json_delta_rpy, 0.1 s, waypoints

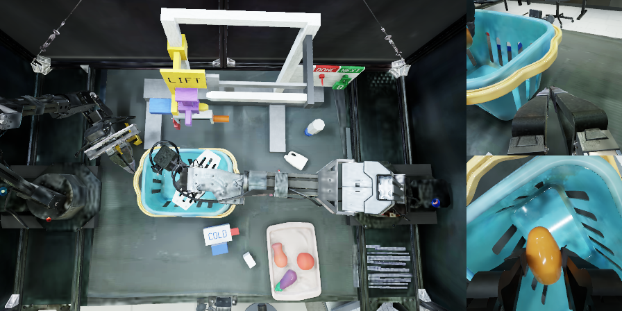R 40 63 126, 5 6 -100, -83 56 -1, 36. L 81 260 100, -84 -49 -22, -51 86 0, 0. Camera 1 -1 899, 14 -3 -99, 0 -100 3

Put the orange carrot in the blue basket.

{"right": {"position": {"x": -1.0, "y": 4.7, "z": -31.2}, "rotation": {"roll": 1.2, "pitch": 0.5, "yaw": 2.9}, "grip": 0.00}, "left": {"position": {"x": -0.6, "y": -0.2, "z": 0.2}, "rotation": {"roll": 0.0, "pitch": -0.2, "yaw": -0.8}}}
